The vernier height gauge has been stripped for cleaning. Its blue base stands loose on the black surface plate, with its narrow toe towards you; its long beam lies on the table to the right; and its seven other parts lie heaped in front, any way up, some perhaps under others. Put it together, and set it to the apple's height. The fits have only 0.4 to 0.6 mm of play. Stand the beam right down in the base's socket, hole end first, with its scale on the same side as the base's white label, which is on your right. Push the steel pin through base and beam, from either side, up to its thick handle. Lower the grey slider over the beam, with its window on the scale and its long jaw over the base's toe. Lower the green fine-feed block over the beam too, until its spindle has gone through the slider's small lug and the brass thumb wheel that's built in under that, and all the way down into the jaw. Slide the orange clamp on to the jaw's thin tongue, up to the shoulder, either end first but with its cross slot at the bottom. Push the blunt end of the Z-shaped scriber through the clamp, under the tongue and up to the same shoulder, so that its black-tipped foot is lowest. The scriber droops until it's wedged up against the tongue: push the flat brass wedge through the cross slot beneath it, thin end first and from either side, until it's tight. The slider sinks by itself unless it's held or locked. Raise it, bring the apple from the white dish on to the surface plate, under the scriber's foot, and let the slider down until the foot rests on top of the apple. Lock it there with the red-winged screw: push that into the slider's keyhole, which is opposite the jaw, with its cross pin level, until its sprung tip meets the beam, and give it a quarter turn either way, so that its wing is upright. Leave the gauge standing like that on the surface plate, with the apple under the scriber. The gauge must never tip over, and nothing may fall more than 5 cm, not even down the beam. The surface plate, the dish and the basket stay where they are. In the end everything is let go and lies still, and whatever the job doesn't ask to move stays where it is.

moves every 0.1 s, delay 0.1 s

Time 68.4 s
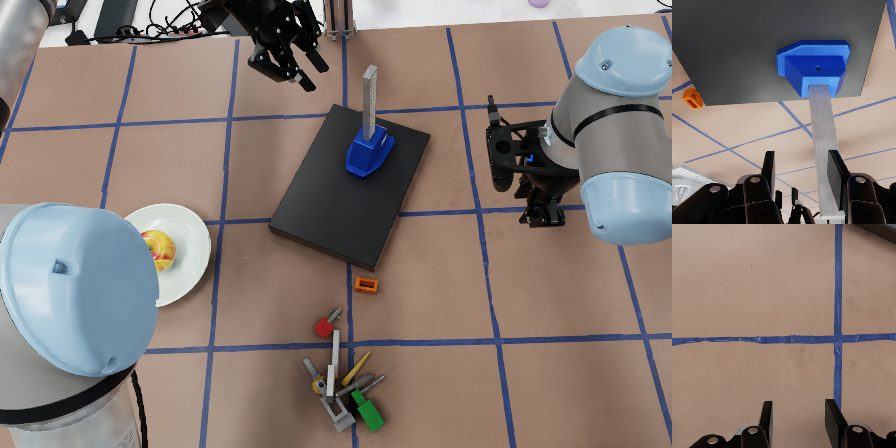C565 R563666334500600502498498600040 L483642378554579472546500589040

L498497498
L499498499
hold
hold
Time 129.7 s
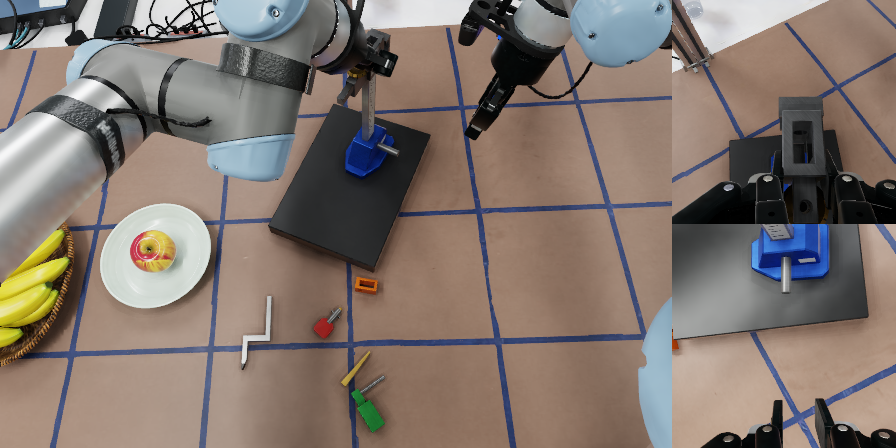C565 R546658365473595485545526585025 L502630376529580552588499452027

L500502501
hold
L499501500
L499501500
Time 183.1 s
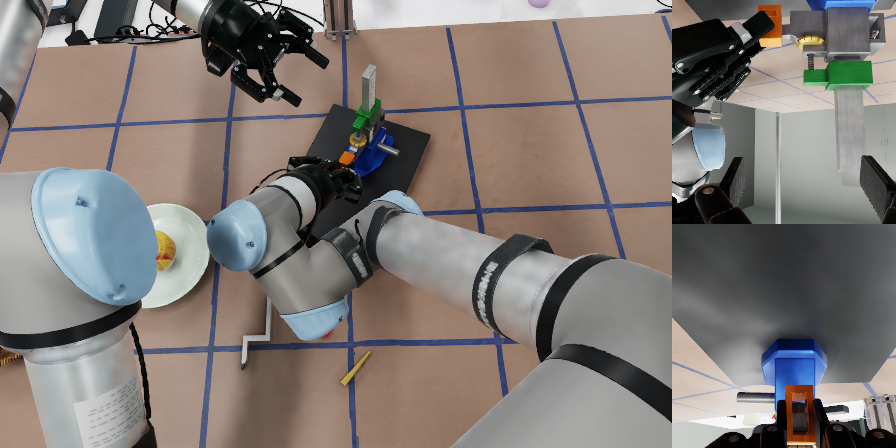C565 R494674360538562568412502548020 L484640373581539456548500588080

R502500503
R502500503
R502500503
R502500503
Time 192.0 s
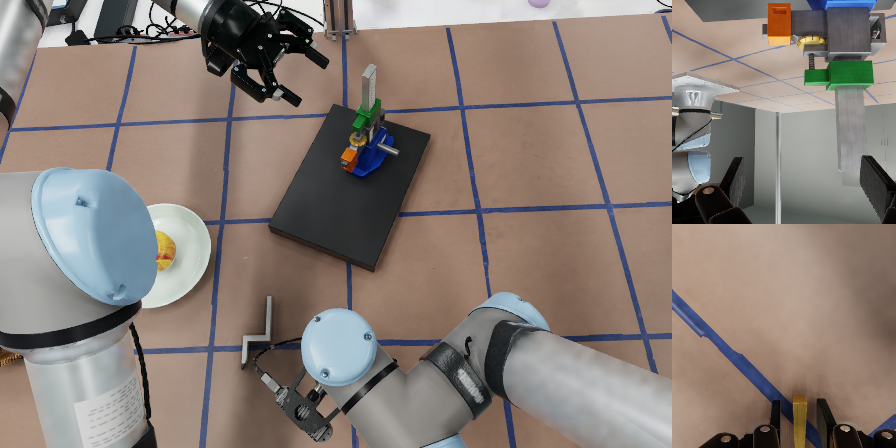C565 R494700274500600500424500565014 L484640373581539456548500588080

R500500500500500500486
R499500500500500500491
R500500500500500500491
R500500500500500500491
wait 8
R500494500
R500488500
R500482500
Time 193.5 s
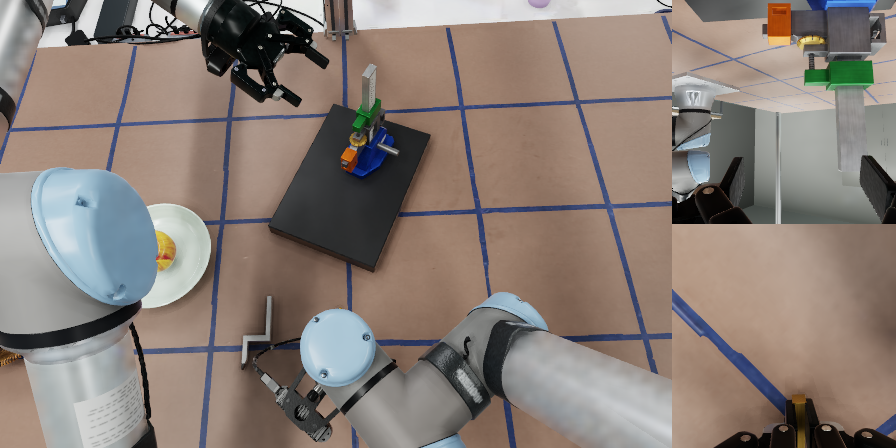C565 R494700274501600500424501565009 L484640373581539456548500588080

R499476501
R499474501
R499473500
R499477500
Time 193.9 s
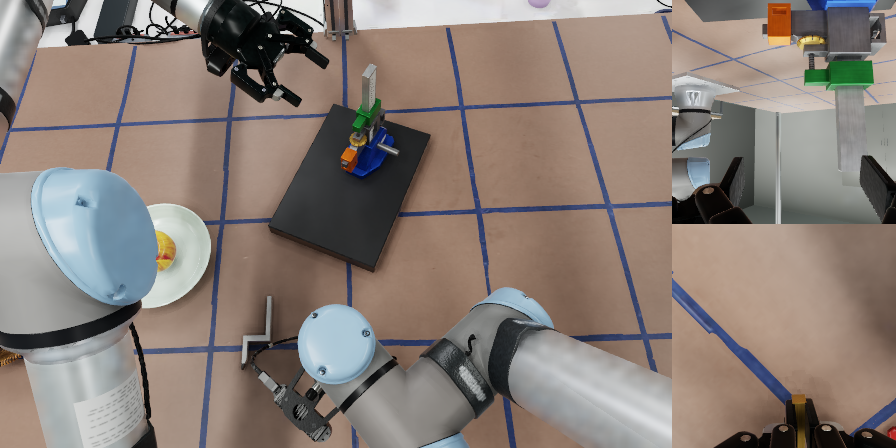C565 R494695274501600500424501565009 L484640373581539456548500588080

R499483500
R499489500
R499493501
R499496501
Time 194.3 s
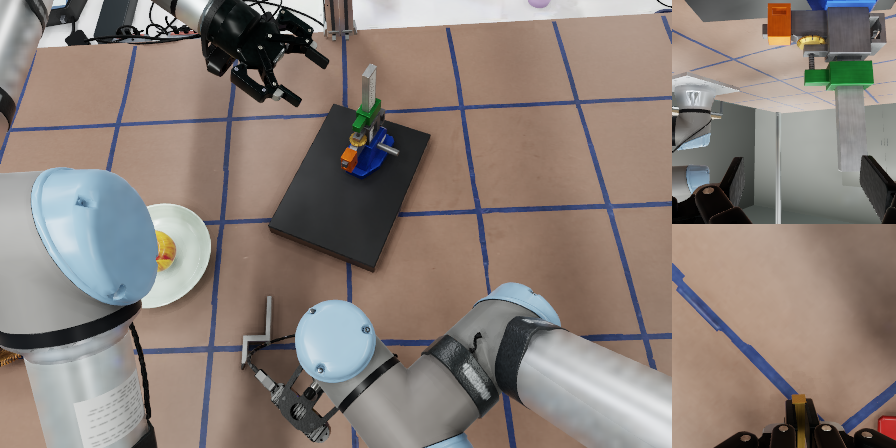C565 R494691274501600500424501565009 L484640373581539456548500588080

R499497501
hold
hold
hold
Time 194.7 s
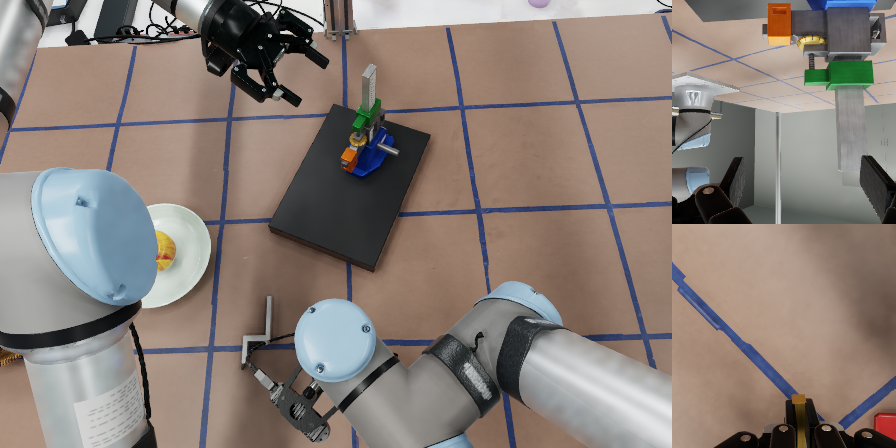C565 R494690274500600500424500565009 L484640373581539456548500588080

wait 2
R502502500500498499491
R507503502501494496491
R515505504502487492491
R524507507502479487491
R532508510503471481491
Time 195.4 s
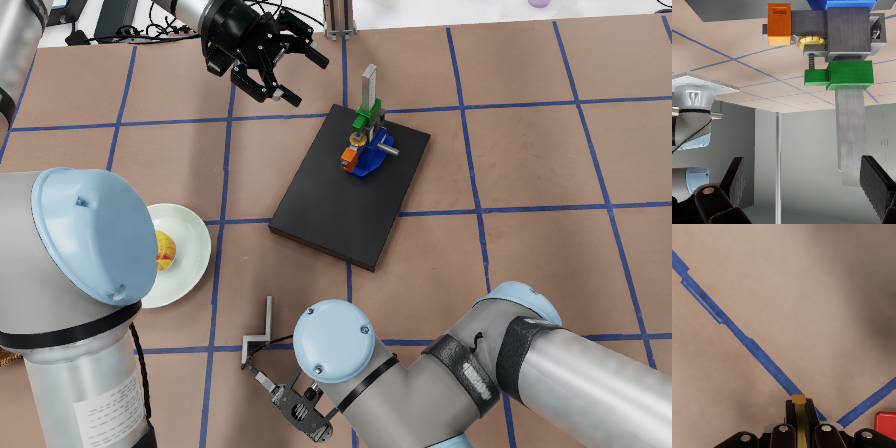C565 R496691275504600502420502560009 L484640373581539456548500588080

R539507514502464476491
R545504517502458471491
R548500520500453467491
R549495523498450464491
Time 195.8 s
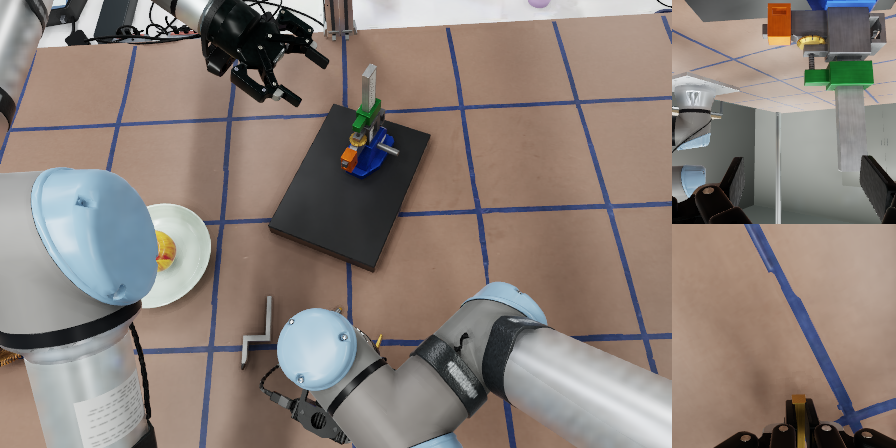C565 R505692279523597508408519533009 L484640373581539456548500588080

R547490525496449462491
R543485527493450461491
R538482527492452462491
R532480526491456463491
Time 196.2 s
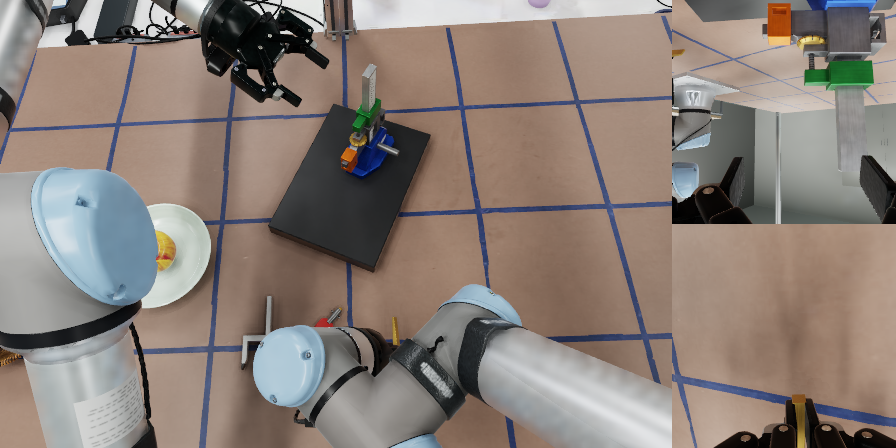C565 R515690284543588519410544498009 L484640373581539456548500588080

R526480523491462467491
R519482519492469472491
R513486514494477479491
R508491509496485486491
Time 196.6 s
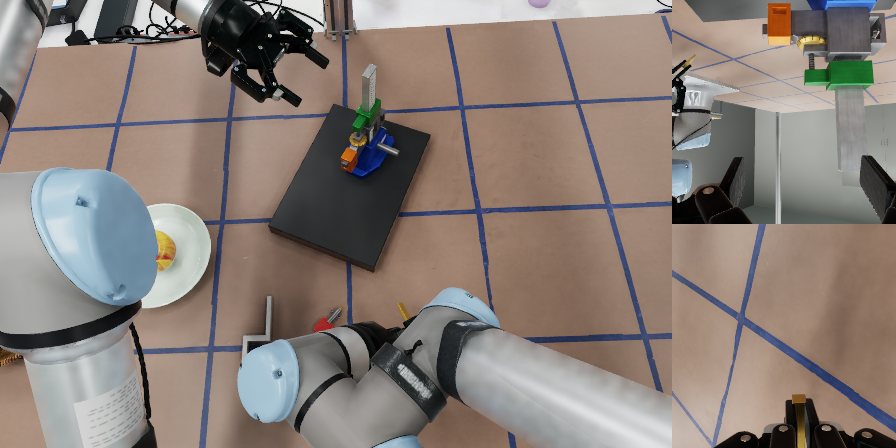C565 R522685290558576530431565468009 L484640373581539456548500588080

R505495506497492491491
R503497503498496495491
R501499502499498497491
hold
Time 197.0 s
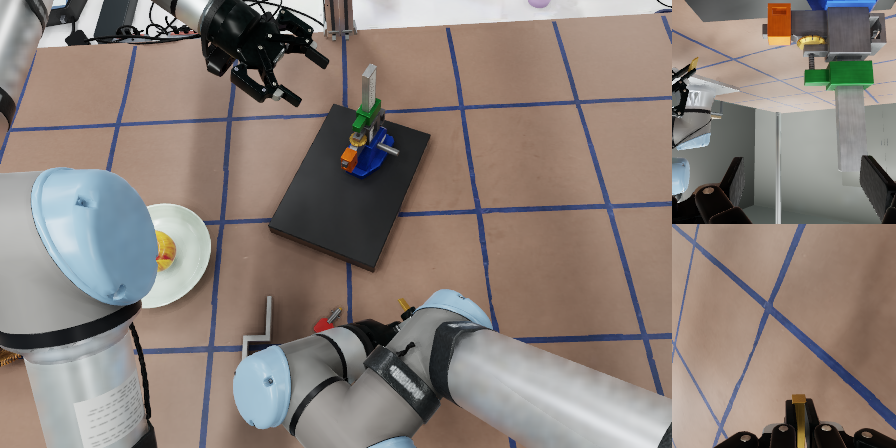C565 R523683291562571534441570460009 L484640373581539456548500588080

hold
hold
hold
hold
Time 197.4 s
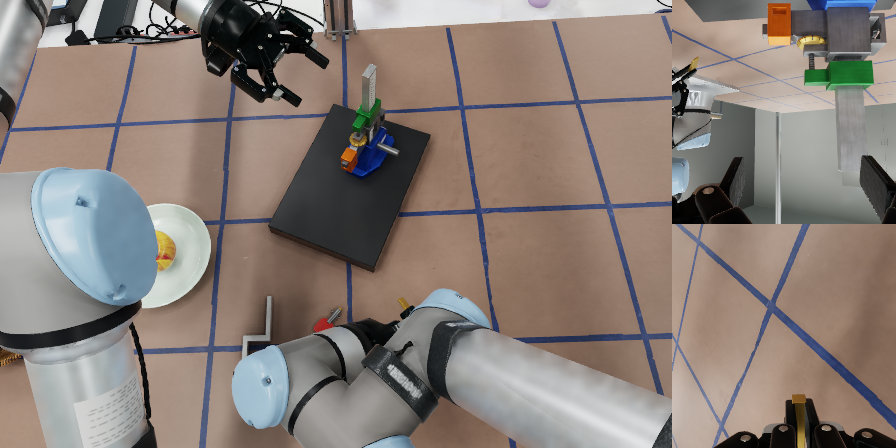C565 R523683292562570534442571459009 L484640373581539456548500588080

R500506499
R500512499
R500518499
R501522499
R501518499
R501519499
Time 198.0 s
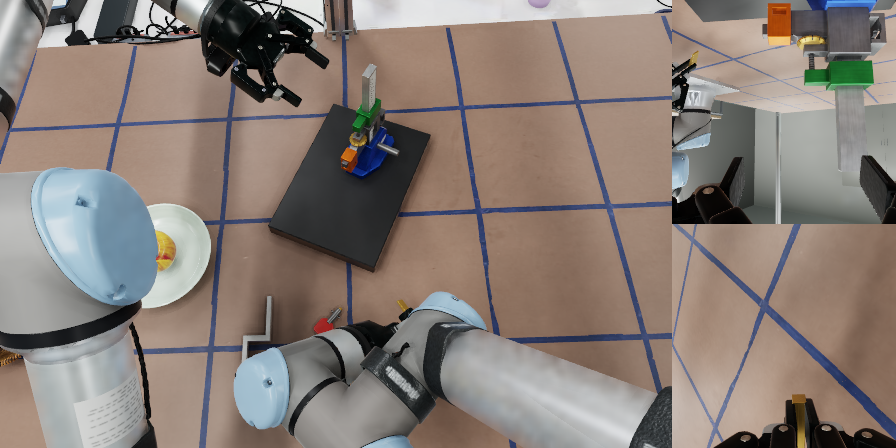C565 R523687292562570534442571459009 L484640373581539456548500588080

R501520500
R501522500
R501523500
R501519500
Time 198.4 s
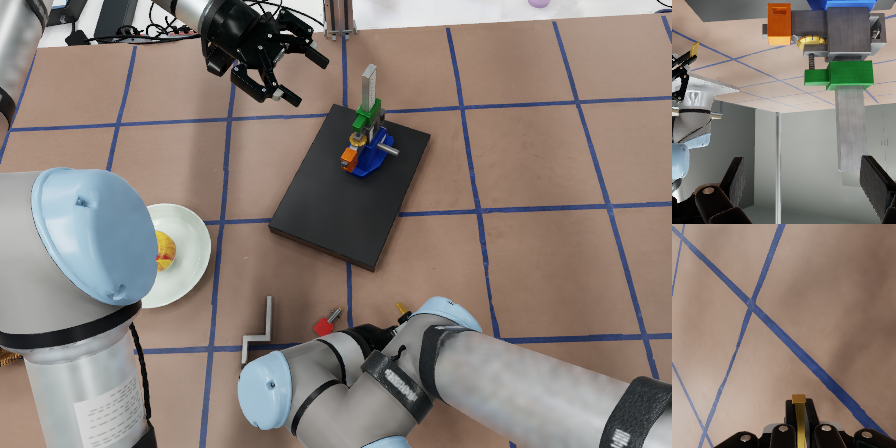C565 R523692292562570534442571459009 L484640373581539456548500588080

R501515500
R501510499
R501507499
R501506499
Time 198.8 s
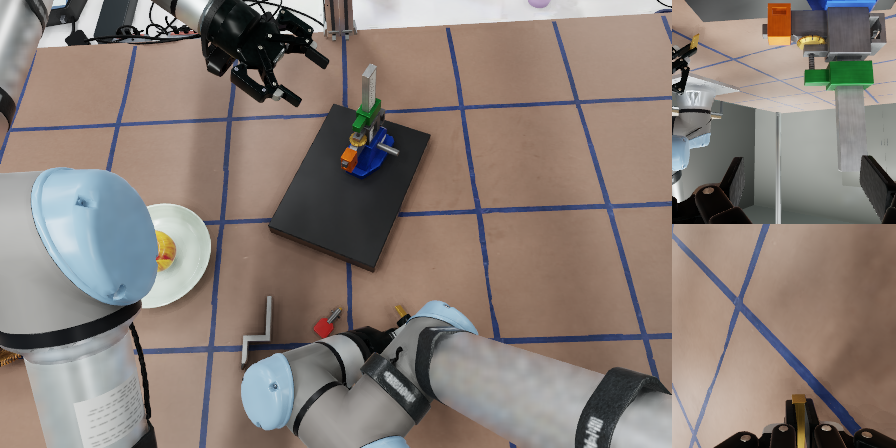C565 R523695292562570534442571459009 L484640373581539456548500588080

R501505500
R501505500
R501504500
R501503500
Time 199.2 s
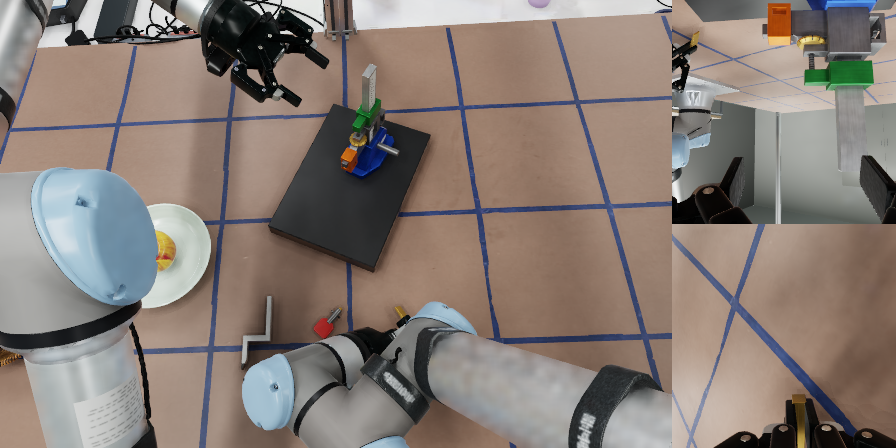C565 R523697292562570534442571459009 L484640373581539456548500588080

R502502499500500501514
R502501499500500501508
R502501499500500500508
R501500500500500500508
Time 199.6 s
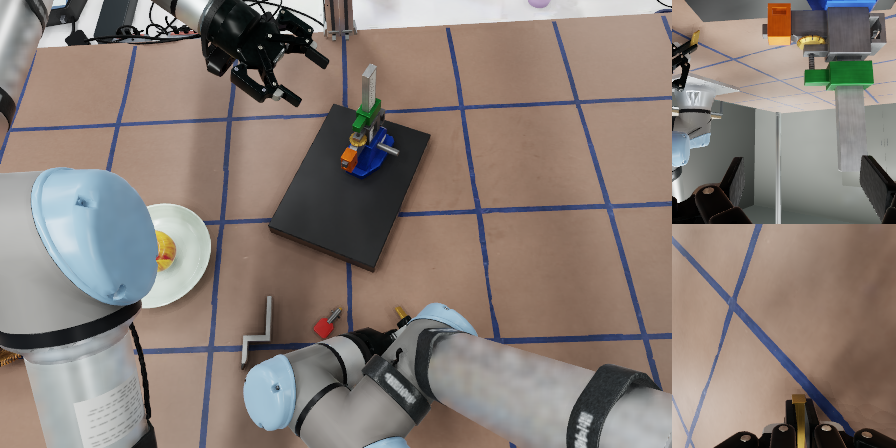C565 R523697292562570534442571459012 L484640373581539456548500588080

hold
hold
hold
hold
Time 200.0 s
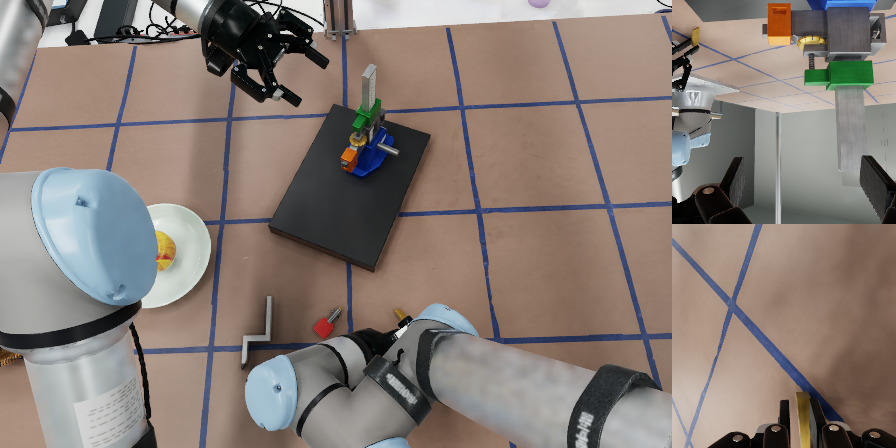C565 R524697292562570534442571459017 L484640373581539456548500588080

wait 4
R495496498
R492492496
R488488494
R486485492
R485484491
R484483491
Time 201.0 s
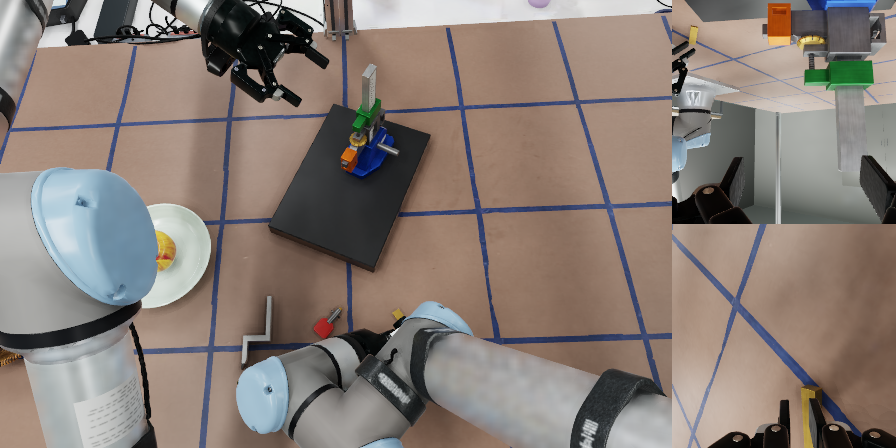C565 R521695291562570535442571459017 L484640373581539456548500588080

R484483491
R488487493
R492491495
R495495496
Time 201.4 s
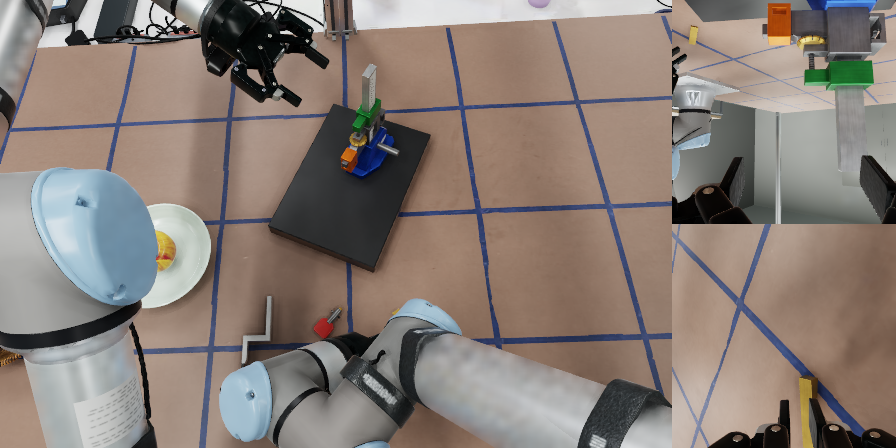C565 R518691289562570535442571459017 L484640373581539456548500588080

R497498498
R499500498
R500501499
hold
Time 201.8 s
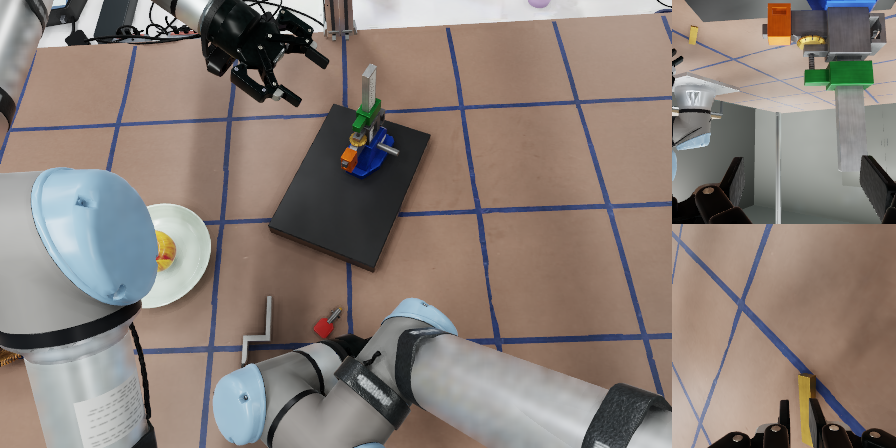C565 R517690288562570534442571459017 L484640373581539456548500588080

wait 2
R502501500501502501500
R503500499503506504500
R505498499506513509500
R507496498510521515500
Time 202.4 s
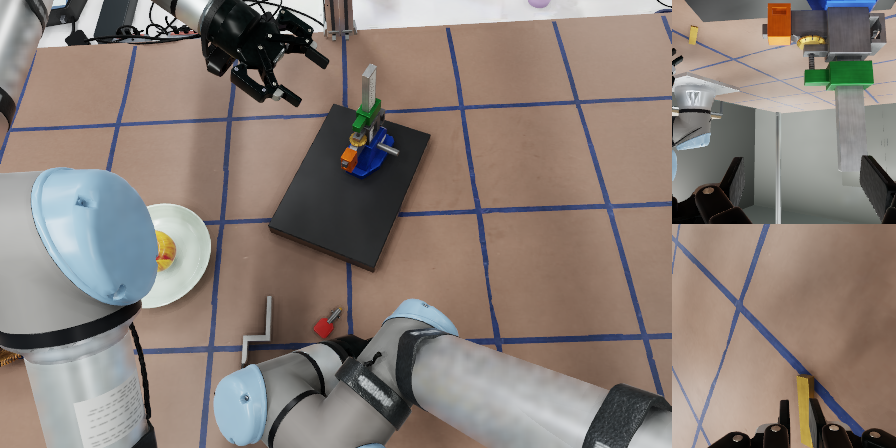C565 R517690288562571534441570461017 L484640373581539456548500588080

R508494496514528520500
R509492495517536524500
R509491494520542527500
R509490493521546529500
